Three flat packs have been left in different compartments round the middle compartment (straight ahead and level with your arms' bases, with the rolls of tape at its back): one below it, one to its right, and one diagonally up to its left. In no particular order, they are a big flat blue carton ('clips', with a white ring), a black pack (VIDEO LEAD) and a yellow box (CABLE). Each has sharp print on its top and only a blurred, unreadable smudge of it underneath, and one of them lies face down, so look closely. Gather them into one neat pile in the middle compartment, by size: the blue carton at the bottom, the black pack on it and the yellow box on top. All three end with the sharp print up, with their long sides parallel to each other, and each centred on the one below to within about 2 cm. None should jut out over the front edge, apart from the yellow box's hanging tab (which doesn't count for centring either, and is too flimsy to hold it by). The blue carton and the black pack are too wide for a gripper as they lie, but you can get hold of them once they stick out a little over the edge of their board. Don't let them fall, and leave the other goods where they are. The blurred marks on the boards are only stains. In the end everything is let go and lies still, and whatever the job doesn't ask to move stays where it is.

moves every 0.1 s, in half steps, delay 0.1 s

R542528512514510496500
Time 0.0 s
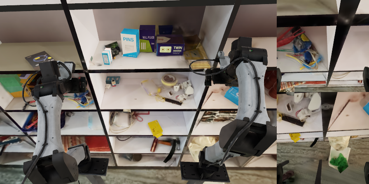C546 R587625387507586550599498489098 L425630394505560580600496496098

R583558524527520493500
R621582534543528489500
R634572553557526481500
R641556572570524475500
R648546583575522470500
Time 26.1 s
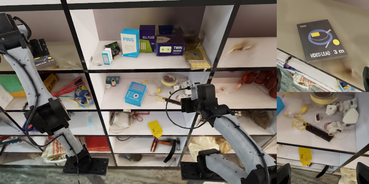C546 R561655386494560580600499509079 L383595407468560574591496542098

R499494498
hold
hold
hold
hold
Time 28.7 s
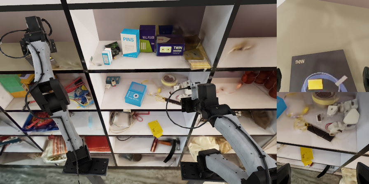C546 R561653386493560580600500509079 L366610439441556559579522557098

L504500515
L504496514
L503498512
L504498514
L503502512
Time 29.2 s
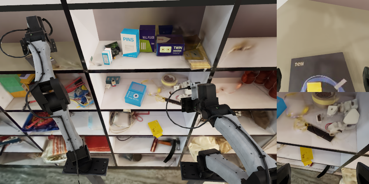C546 R561653386493560580600500509079 L366610440441555559578523558098

L502504508
hold
hold
hold
hold
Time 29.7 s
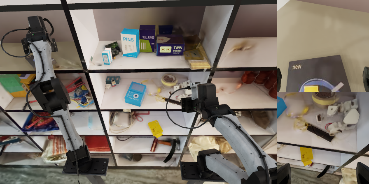C546 R561653386493560580600500509079 L366610441440554559578524557098

hold
L499522498497500497500
L499540496495500495500
L496546493494500493500
L496528486498500494500
L491492473505506497500
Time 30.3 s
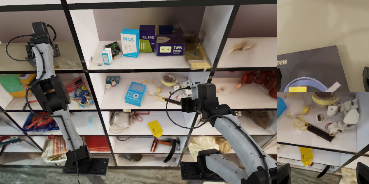C546 R561653386493560580600500509079 L366620442442559556579525556098

L481494461503510497500
L470492450501520498500
L467492445499528498500
L479492460499524498500
L484492469499528498500
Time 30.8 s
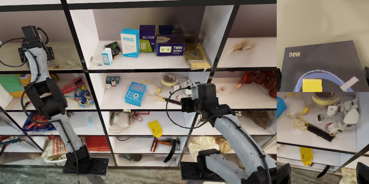C546 R561653386493560580600500509079 L360620435446558561583523552098

L491490475500532500500
L491490473500534500500
L495490474500524500500
L498490478500522500500
L503490481501520498500
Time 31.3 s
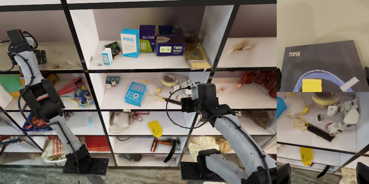C546 R561653386493560580600500509079 L356620432454559567589523540098

L500490477501520498500
L498490476499518498500
L498490476499518498500
L500490477499518498500
L501490481499516498500
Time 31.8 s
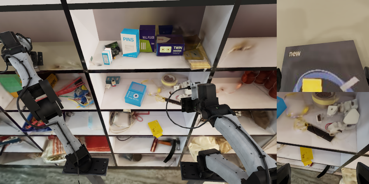C546 R561653386493560580600500509079 L354620430461558571592523532098

L504490484499510498500
L507490488499508498500
L508490490
L508490490
L508490490
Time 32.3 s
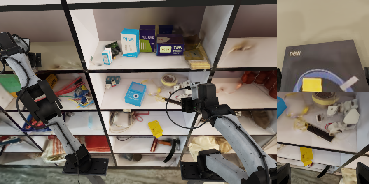C546 R561653386493560580600500509079 L353620429464558573593524528098

L506490492
L505490495
L503490497
L504492499
L502492499
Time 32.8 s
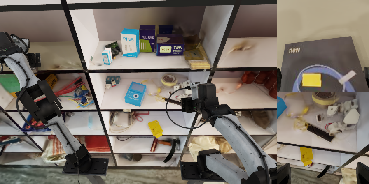C546 R561653386493560580600500509079 L354620427466560573594522526098

L500492500
L500492500
L500492500
L500492500
L500492500
L500492500
L500492500
L500494500
L500494500
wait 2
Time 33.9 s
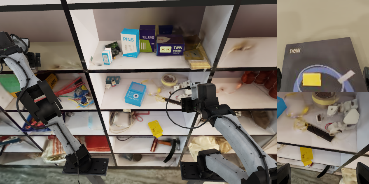C546 R561653386493560580600500509079 L354619427466559573594522526098

hold
L511480487502498501500
L523458471
L536440457505498503500
L542432449
L537452443500506516491
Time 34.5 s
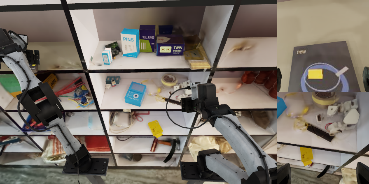C546 R561653386493560580600500509079 L357611424464555575593524527098

L526476441494514533491
L513508441489520551483
L503516448488526563488
L497514457488530573482
L494504462490534579488
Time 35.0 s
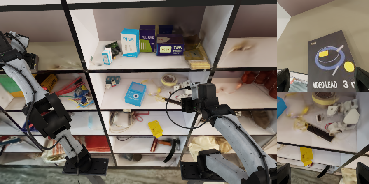C546 R561653386493560580600500509079 L363605410458546578586547519076

L497494464493536583483
L498490463493536583489
L502498468493536583484
L505506474491538583490
L504542493491536577493
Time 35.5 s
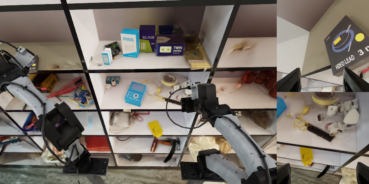C546 R561653386493560580600500509079 L361604398453528584556583504049

L503570510491536575500
L501598527492534570500
L496604530494532570500
L494566524497522552500
L492532517499514533500
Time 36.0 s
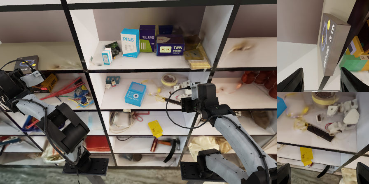C546 R561653386493560580600500509079 L361619398462515591517598491045

L496506509501508518500
L498510507500504508500
L495522505
L493530504495502495500
L495534503494502493500
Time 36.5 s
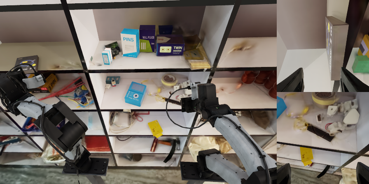C546 R561653386493560580600500509079 L361618400464507593502600493045

L495534503494500491500
L496526501496500493500
L498514501
L498508501
L500504500
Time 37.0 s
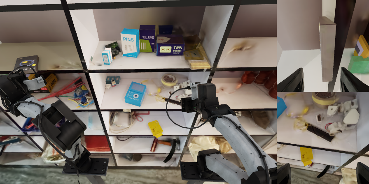C546 R561653386493560580600500509079 L360621400465510593504600491045

hold
hold
hold
hold
hold
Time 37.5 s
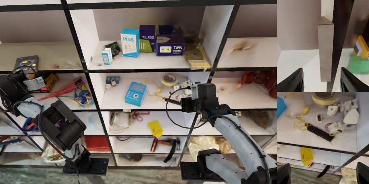C546 R561653386493560580600500509079 L360622400465510593505599491045

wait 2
L489502505500512500500
L480506510500524500500
L475504521500530500500
L482488532503532505500
L500470537507526513500
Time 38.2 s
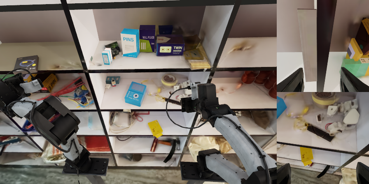C546 R561653386493560580600500509079 L356627401473515595510599488045

L505464536508518514500
L507466533506510513500
L504468532506506513500
L503472528505504511500
L498476523504502509500
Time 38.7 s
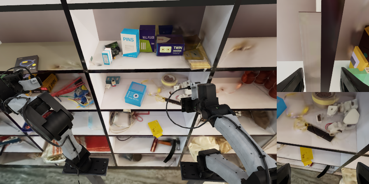C546 R561653386493560580600500509079 L356626406481513597508599489045

L494476524504500509500
L494474522504498509500
L494474518504498509481
L495472512504498509481
L494472510504498509464
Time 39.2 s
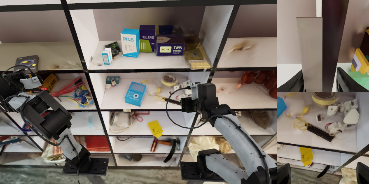C546 R561653386493560580600500509079 L356626409482512598507599489031

L496482509502498506474
L498492507498498501483
L498494507498498501483
L498494507498500501483
L498494507
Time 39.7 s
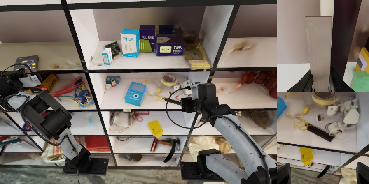C546 R561653386493560580600500509079 L355623409482510598504599491018

L498494507
L498496507
L500496506
L499498504
hold
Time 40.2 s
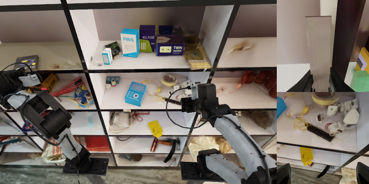C546 R561653386493560580600500509079 L355623410481511598504599490018

hold
hold
L500476494
L503454489
L533446467
L566444445501502502490
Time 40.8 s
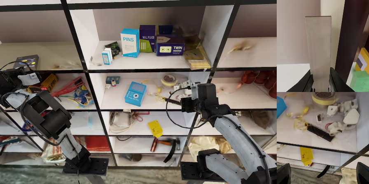C546 R561653386493560580600500509079 L355621410482513597506599488018

L607446418501502504490
L633448401502504506490
L648460396499508504490
L653476397498510501490
L654494401495510497490
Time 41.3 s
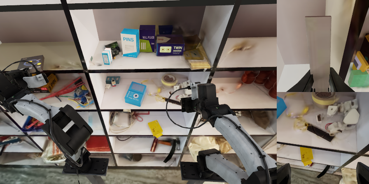C546 R561653386493560580600500509079 L375613395481514597507599487018

L657506405495510495490
L661518412494512493490
L663528420494514491490
L665550437489522489490
L670566453487528489490
